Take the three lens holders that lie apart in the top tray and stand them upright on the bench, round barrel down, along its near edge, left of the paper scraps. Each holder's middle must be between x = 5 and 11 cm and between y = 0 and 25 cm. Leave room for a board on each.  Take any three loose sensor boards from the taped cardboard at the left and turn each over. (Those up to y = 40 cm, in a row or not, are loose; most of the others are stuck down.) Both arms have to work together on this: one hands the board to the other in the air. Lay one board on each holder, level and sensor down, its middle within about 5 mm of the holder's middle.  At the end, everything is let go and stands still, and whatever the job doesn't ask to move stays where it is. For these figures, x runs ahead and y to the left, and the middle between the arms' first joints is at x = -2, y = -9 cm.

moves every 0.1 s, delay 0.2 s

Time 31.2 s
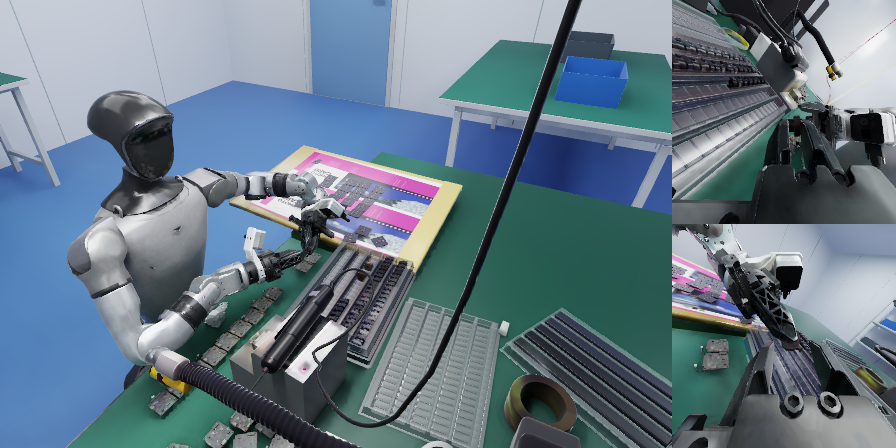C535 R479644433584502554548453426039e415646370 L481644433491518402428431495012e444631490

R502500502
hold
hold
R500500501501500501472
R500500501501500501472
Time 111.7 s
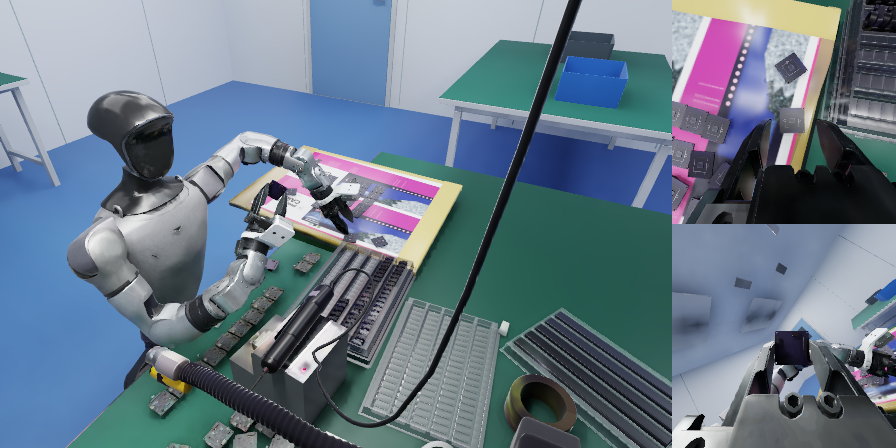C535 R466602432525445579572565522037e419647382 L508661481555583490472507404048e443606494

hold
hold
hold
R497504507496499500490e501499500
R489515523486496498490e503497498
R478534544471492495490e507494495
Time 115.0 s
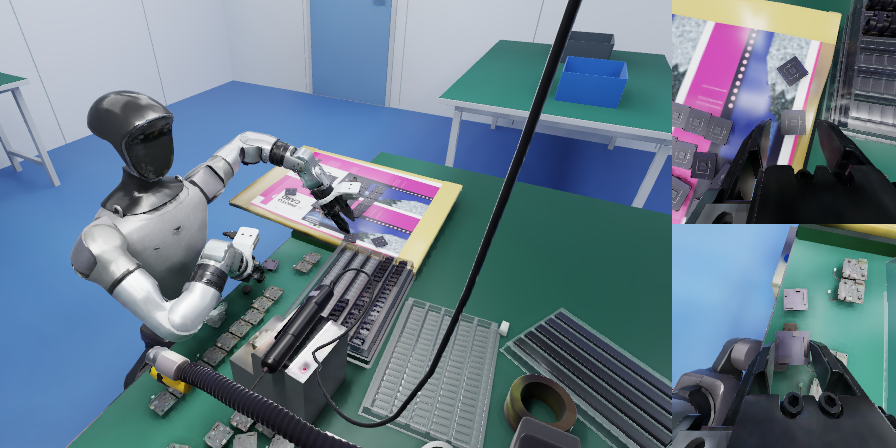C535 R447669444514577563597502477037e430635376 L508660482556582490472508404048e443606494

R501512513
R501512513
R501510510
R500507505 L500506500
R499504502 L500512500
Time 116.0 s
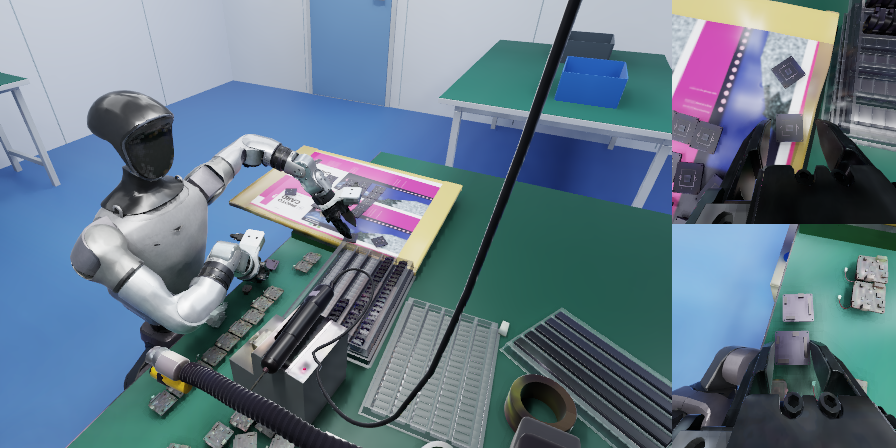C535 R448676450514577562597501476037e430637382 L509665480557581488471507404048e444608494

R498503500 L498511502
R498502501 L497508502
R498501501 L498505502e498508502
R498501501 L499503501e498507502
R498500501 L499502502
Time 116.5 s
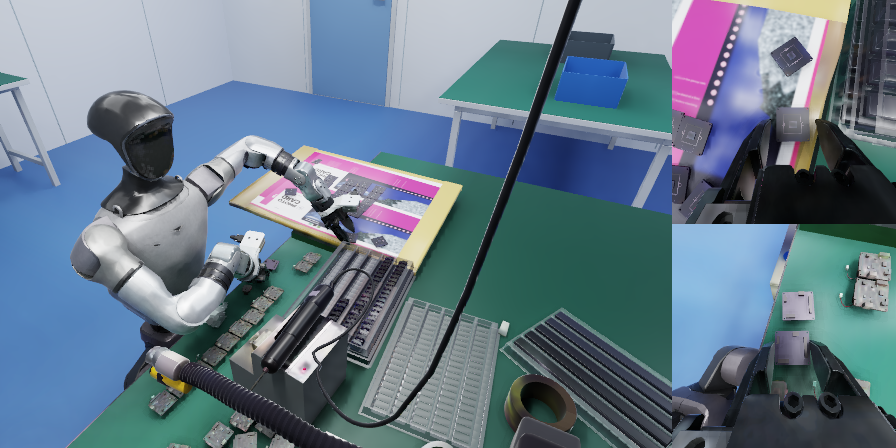C535 R448677450514577562597501476037e430637382 L509670481556582489471507404048e445609493

R498500501500499500518 L498502502502500501478
R499500501500500500518 L498501502501500501478
R499500501500500500513 L498501502501500501487
L499501501501500501491
L499501501501500501491
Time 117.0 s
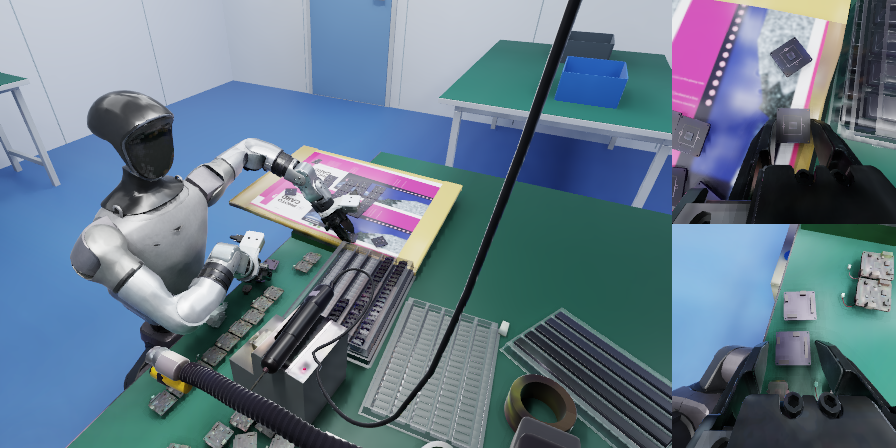C535 R448677450514577563597502477053e430637382 L509670481557582489472507404036e445611493

L499502501500500501491
hold
R500496500 L499495501
R499493500 L499489501
R500489500 L500483499
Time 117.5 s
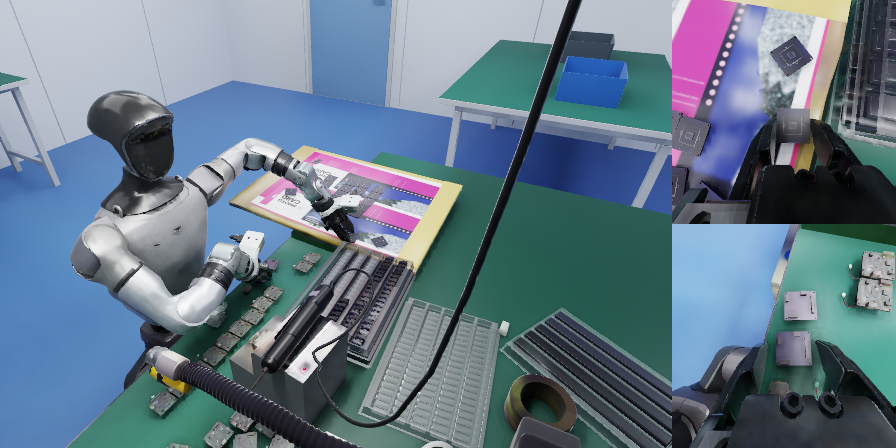C535 R448677450514577562597502476054e430637382 L509670481556582489471507404036e445610493

R499488501 L504479495
R499489501 L506476493498501497490
R499492501 L505482494498501498490
R499492500 L504483495
R499491500 L503482496
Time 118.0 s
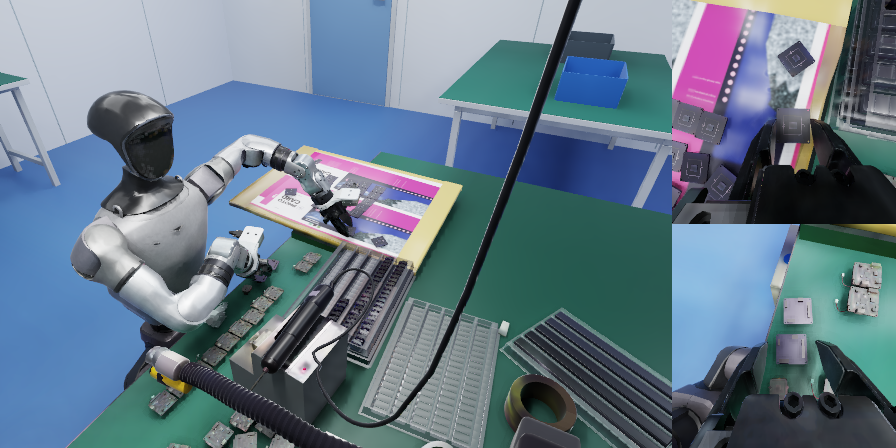C535 R448673450515577562597501476054e431636382 L508665483554584492472509404036e444608494

R499489500 L503479496
R499489500 L503479496
R499489500 L503479496
R499492500 L503484497
R499495501 L502490497
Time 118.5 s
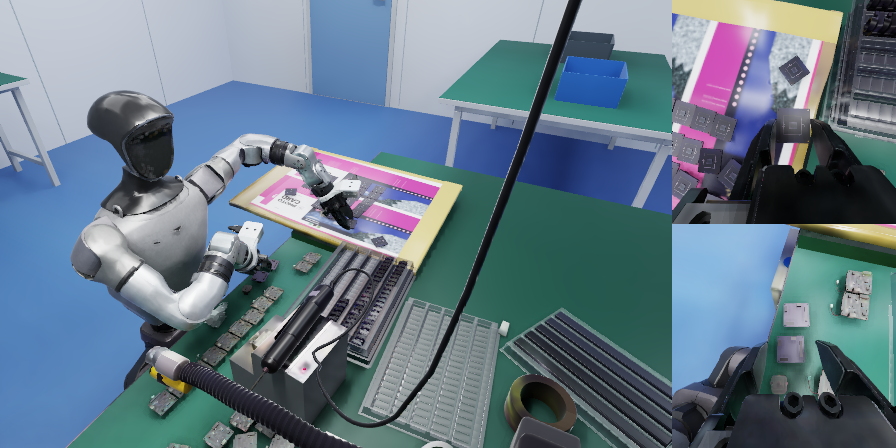C535 R448669450515577562597501476054e431635383 L508658482554584491472508404036e443607494

R499498501 L502495497
L502496497
L502497497
L502497497
L502497498
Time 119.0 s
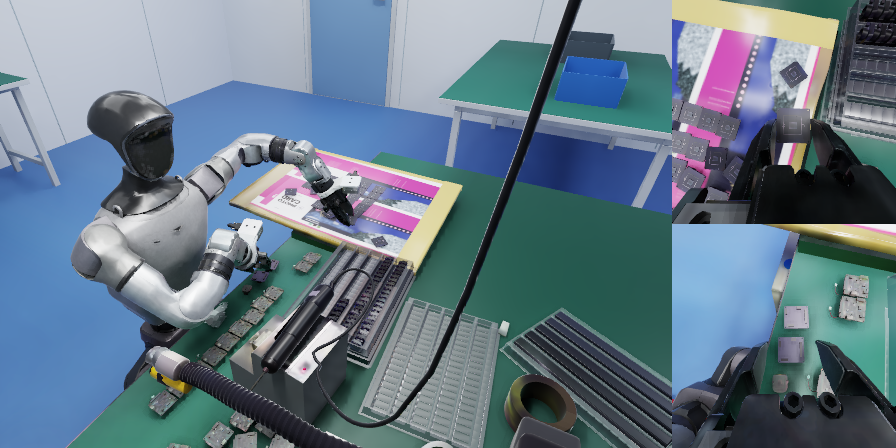C535 R448668450514577562597501476054e432635383 L508656482554583491472508404036e443607494

L502498498
L502498499
hold
hold
hold
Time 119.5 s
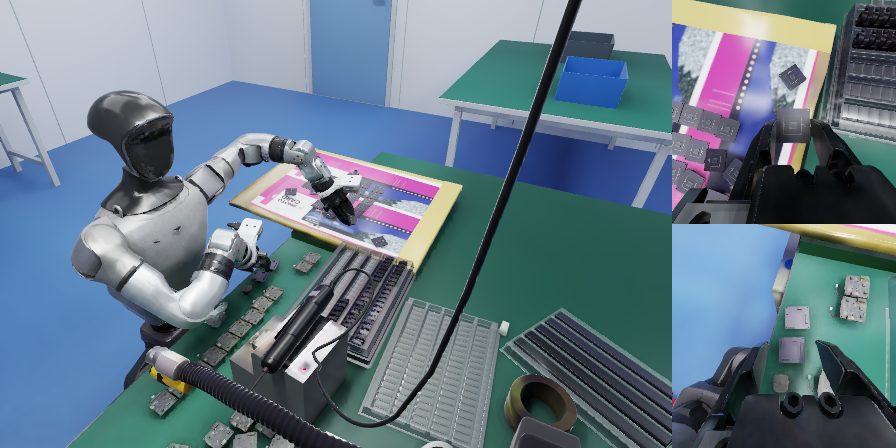C535 R448668450514577562597501477054e432635383 L508655482555583490472508404036e443607494

R499499501502500502500e499501498
R495495504507501508500e497502496
R491487508515502516500e495505492
R488476512524503524500e492508489
R490461514532504529500e489509487
R496446512540505531500e487510486
R506433504546506530500e485511485
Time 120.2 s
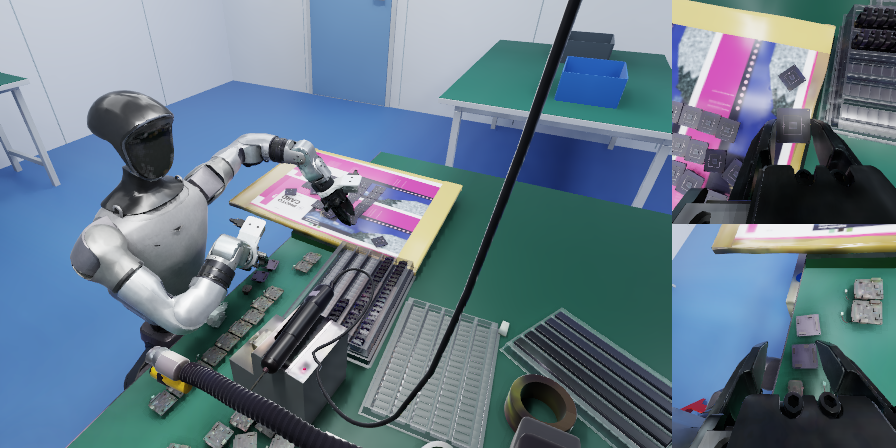C535 R445663453501565576594525476054e430637380 L508655481555583490471507404036e443607494

R517423492551508526500e483511484
R527418477553509521500e482511485
R533419461553511515500e481510486
R535426447551513510500e481509487
R533437439546515505500e482507487
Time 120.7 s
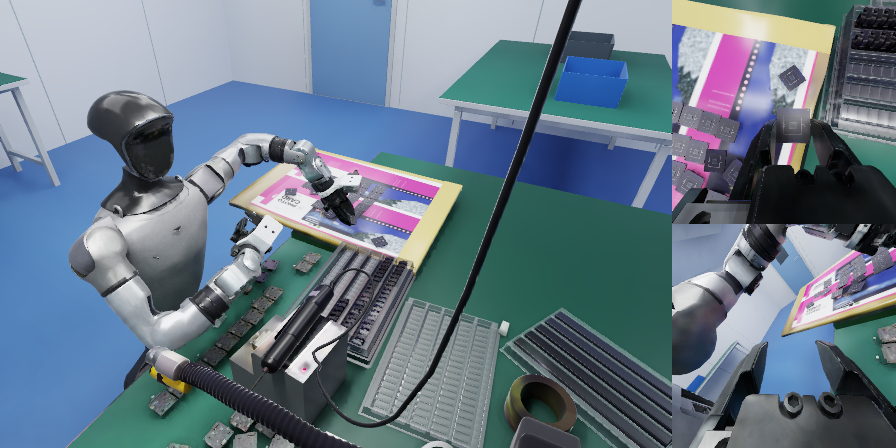C535 R451634450498499600573569503054e422642373 L509655481555583490471508404036e443607494

R527450439538514501500e485505490
R518464448529511499500e488504493
R510477464519508499500e492502496
R504489482509504499500e496501497
R500495494503501499500
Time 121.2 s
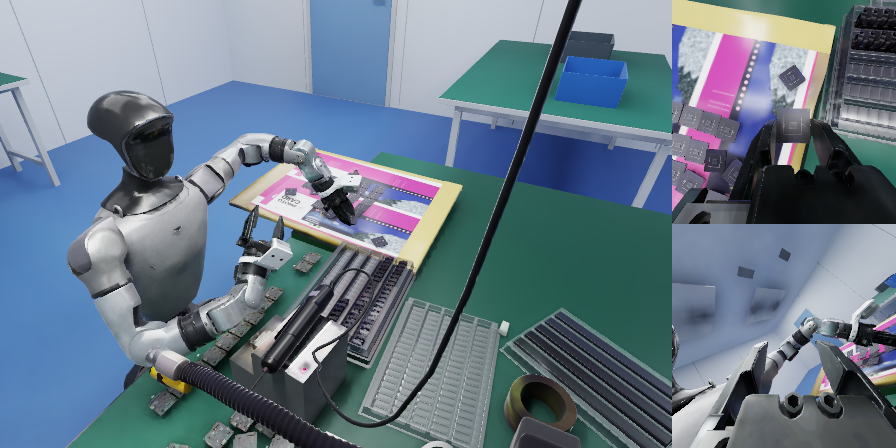C535 R463612427518444581572564528054e416645369 L509655481555583490471508404036e443607494

R498498499
R498499500
R498499500
R498499501
hold
R498500501
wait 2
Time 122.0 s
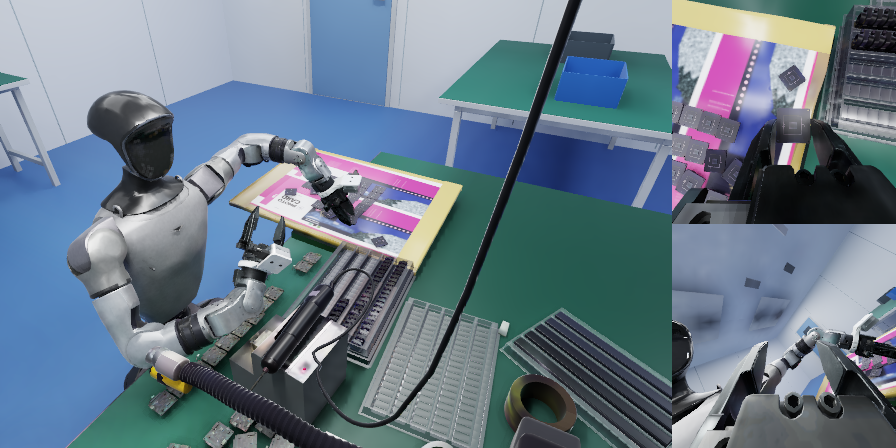C535 R464610423520440578573562529054e415645369 L509655481555583490471508404036e443607494

hold
L501499498499500499490e499501501
L504496492496502496490e498503502
L508492483491506492490e496507503
L511486474487510487490e494510504
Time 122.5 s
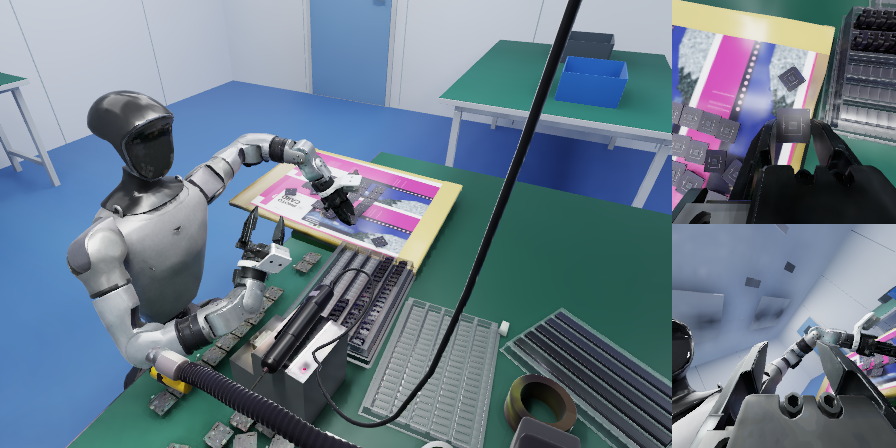C535 R463610424519440578573562529054e415645369 L509655481556582489471507404036e443608494

L513479467483513482490e493513504
L513470459481517478490e492516504
L509460452479522475490e492519503
L501451448478526471490e493521502
L490446447479529468490e492523501
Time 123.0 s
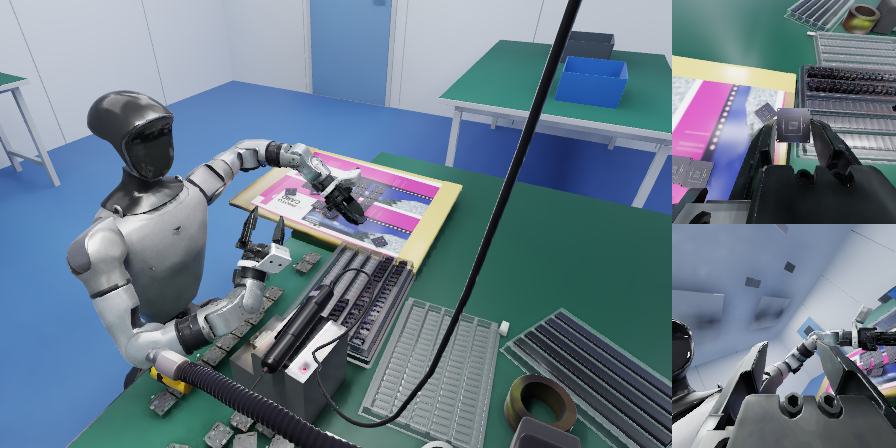C535 R463610424519440578573562529054e415645369 L514646468569561461455493411036e440613496

L478441447480531465490e493525499
L465438449482534463490e495526497
L453441454485534461490e496527495
L442447460489534459490e497526493
L434457466492532458490e498525492
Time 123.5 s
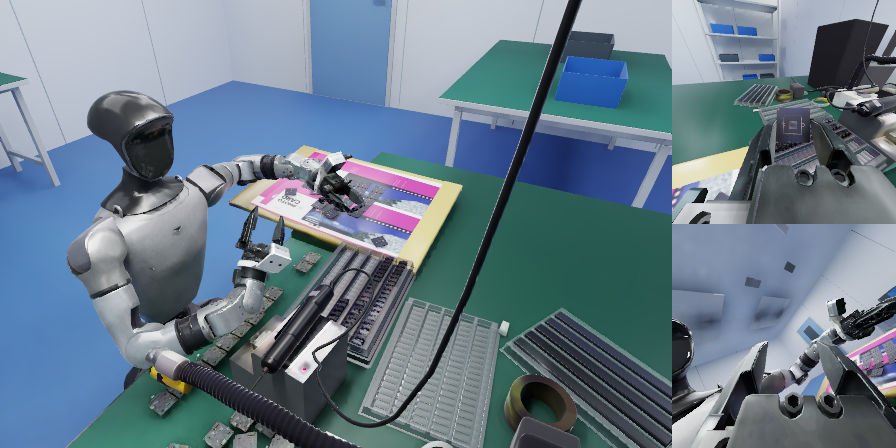C535 R463610423519440578573562529054e415645369 L508621446559506419419501441036e437624496

L431467472495530458490e499524490
L432478478497527460490e500522489
L436488483499523463490e501519489
L443497487500519467490e500517490
L453501490501515472490e501514491
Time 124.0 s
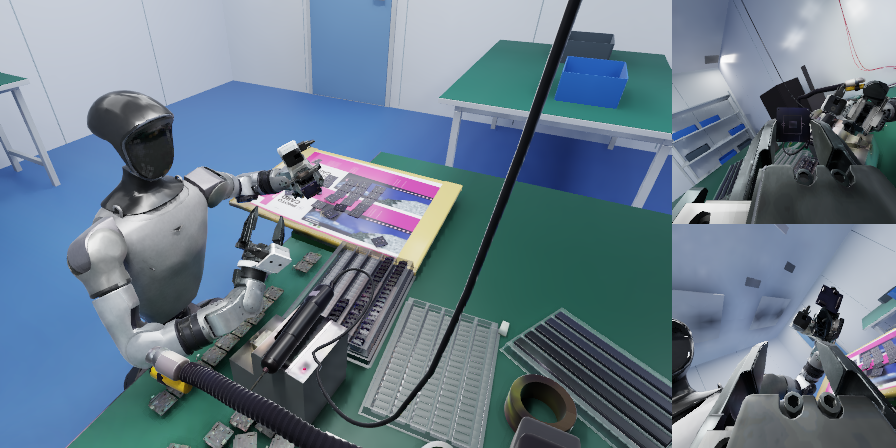C535 R463610423519440578573562529054e415645369 L481603434510474404416550477036e437634492

L464503492501511479490e501510493
L477504495501508487490e500506496
L487503496500505494490e500503498
L494502498500503499490
L496502498
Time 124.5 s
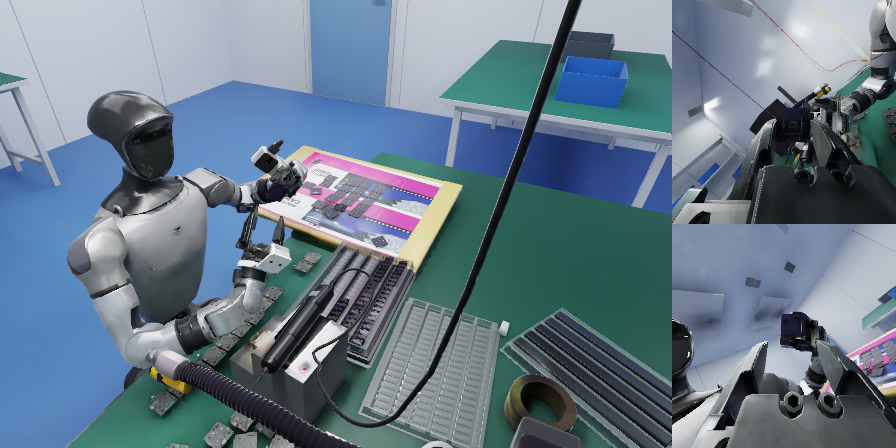C535 R463610423519440578573562529054e415645369 L466603431485475404436576490036e437640488

L497502498
L497501498
L498501499
hold
hold
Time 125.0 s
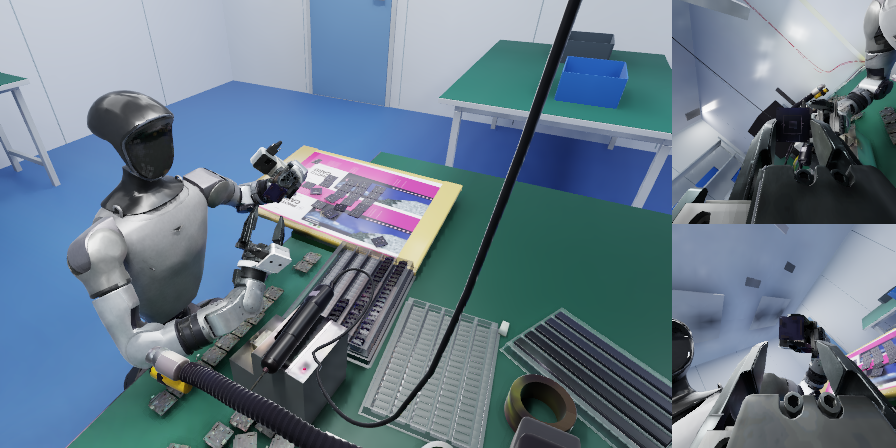C535 R463610423519440578573562529054e415645369 L465603430483476404436577492036e437640488

hold
hold
R501497505
R503493510500500501500
R503491513
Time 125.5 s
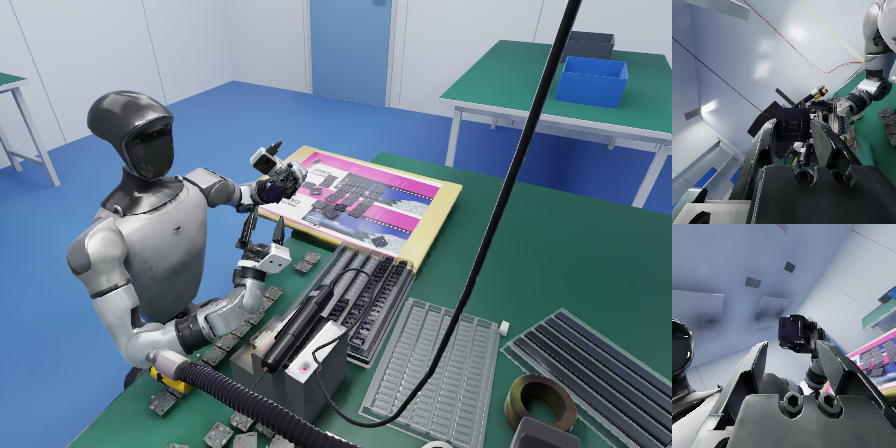C535 R463610424519440578573562529054e415645369 L465603430483475405436576492036e437640488

R503490514
R503490514500500502500e506504516
R503490514e506505519
R503492511
R504497508
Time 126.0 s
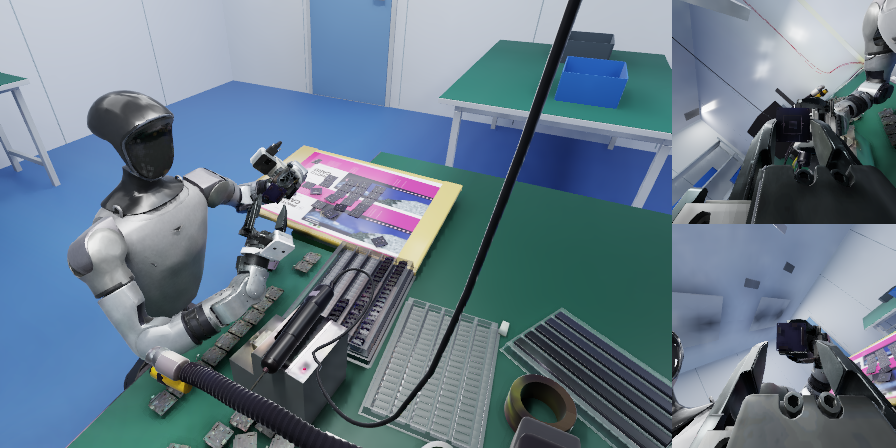C535 R464606429519440577572562531054e418645372 L464603430483475405436576492036e437640488

R503499507
R502500505
R502501503
R502501502e500503508
R501501502e500503508
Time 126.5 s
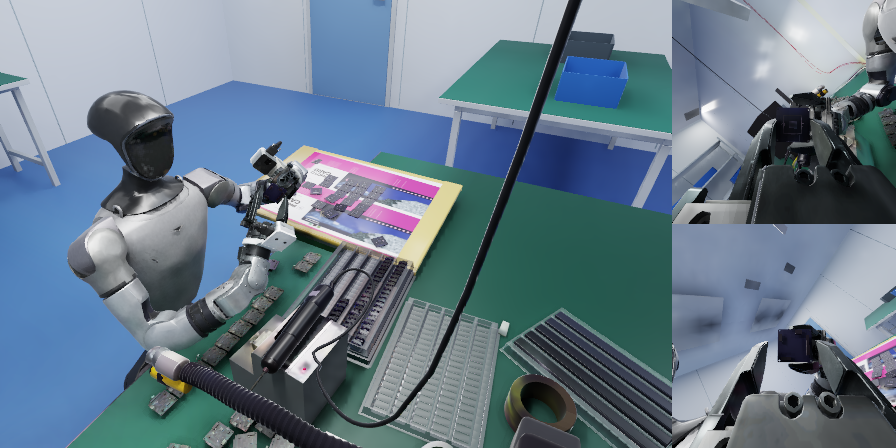C535 R465604432520440577572563531054e419646376 L465603430483475405436576492036e437640488

R501503502499500501474
R502504501499501501474
R501502502500500501485
R500501501500500500492
R499501501500499500492
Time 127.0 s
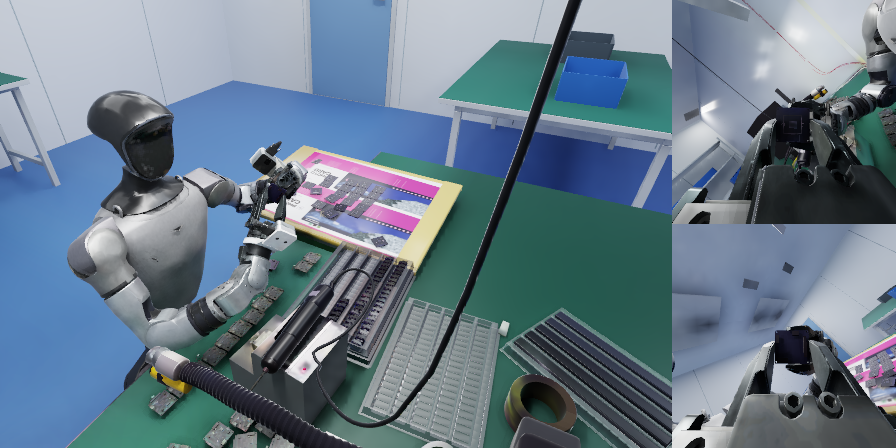C535 R466604432521441578572563529037e419646378 L464603430483476405436576492036e437640488

R499500501500499500492
L500500500500500500514
L500500500500500500514
L500500500500500500510
hold
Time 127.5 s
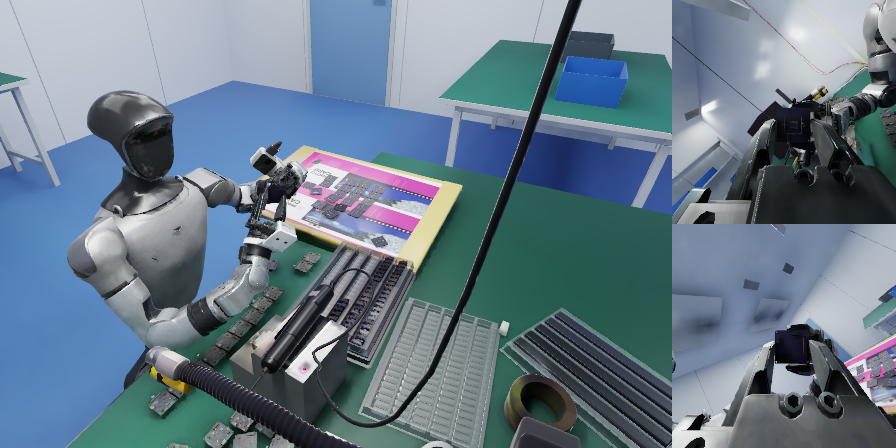C535 R465604432520440578571563530037e419646378 L464603430483475405436576492043e437640488

hold
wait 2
L501499505
L502497511
L503495516
L503494517
